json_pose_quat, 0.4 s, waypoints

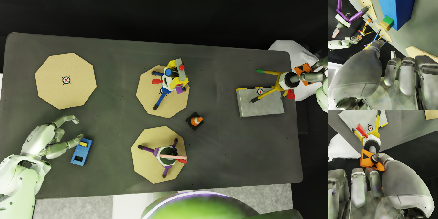R 484 -442 266, 6 -6 -100, -34 94 -7, 11, tips -46 -81 194, -45 -99 194, -29 -73 101, -9 -77 96, 11 -85 87. L 393 301 83, 17 -80 -57, 97 24 -6, 40, tips -48 72 197, -47 120 196, -23 80 98, -2 81 92, 15 86 84. Camera 324 163 857, 14 -20 -97, -11 -98 19
{"right": {"position": [0.484, -0.442, 0.266], "rotation": [0.024, -0.174, 0.984, -0.033], "gripper": 0.011, "thumb": [-0.046, -0.081, 0.194], "index": [-0.045, -0.099, 0.194], "middle": [-0.029, -0.073, 0.101], "ring": [-0.009, -0.077, 0.096], "little": [0.011, -0.085, 0.087]}, "left": {"position": [0.393, 0.301, 0.083], "rotation": [0.348, 0.533, 0.708, -0.306], "gripper": 0.040, "thumb": [-0.048, 0.072, 0.197], "index": [-0.047, 0.120, 0.196], "middle": [-0.023, 0.080, 0.098], "ring": [-0.002, 0.081, 0.092], "little": [0.015, 0.086, 0.084]}}

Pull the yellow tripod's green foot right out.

{"right": {"position": [0.483, -0.440, 0.257], "rotation": [0.023, -0.175, 0.984, -0.033], "gripper": 0.000, "thumb": [-0.046, -0.081, 0.195]}, "left": {"rotation": [0.346, 0.533, 0.707, -0.309], "gripper": 0.043}}
